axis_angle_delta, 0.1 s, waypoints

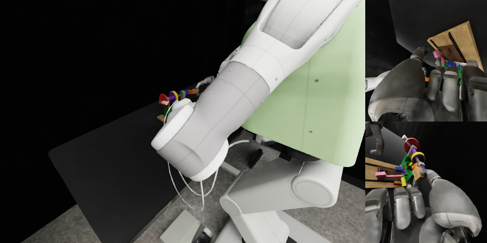R 441 -109 162, 40 92 -1, 9 -2 100, 18, tips -43 -82 195, -42 -108 196, -24 -79 96, -4 -83 91, 16 -88 80. L 346 51 87, -6 -52 -85, 99 -11 -1, 36, tips -46 72 198, -45 117 198, -25 76 99, -5 79 94, 14 82 85. Camera -67 610 564, 53 -62 -57, -76 -65 0

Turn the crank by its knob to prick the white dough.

right position: 1.6 -0.3 1.9; rotation: 0.62 0.77 -0.10 0.2; gripper: 0.0; thumb: 0.0 0.1 0.0; index: 0.0 0.0 0.0
left position: 0.0 0.0 0.0; rotation: 0.80 -0.21 0.56 0.8; gripper: 3.8; thumb: 0.0 0.0 0.0; index: 0.0 -0.1 0.0; ring: 0.0 0.0 0.0
